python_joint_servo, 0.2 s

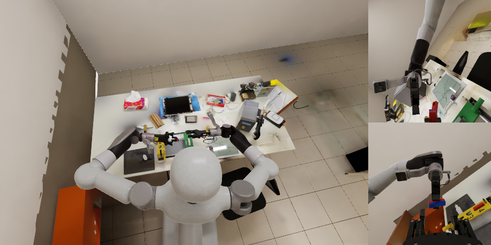R joints 54 42 -71 -78 89 20 64, 401 6 247, -14 98 14, 75 20 -63, 45. L joints -90 68 112 -98 -28 -50 -26, 370 103 239, 3 -98 -22, -65 15 -75, 12. Camera -80 33 1331, 46 1 -89, 0 -100 -1
right.servo_j([0.948, 0.740, -1.247, -1.362, 1.559, 0.342, 1.117])
right.gripper.move(0.045)
left.servo_j([-1.564, 1.189, 1.961, -1.705, -0.487, -0.875, -0.457])
left.gripper.move(0.012)

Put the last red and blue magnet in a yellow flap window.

right.servo_j([1.048, 0.758, -1.263, -1.350, 1.348, 0.355, 1.154])
right.gripper.move(0.033)
left.servo_j([-1.670, 1.174, 1.968, -1.678, -0.440, -0.840, -0.678])
left.gripper.move(0.005)
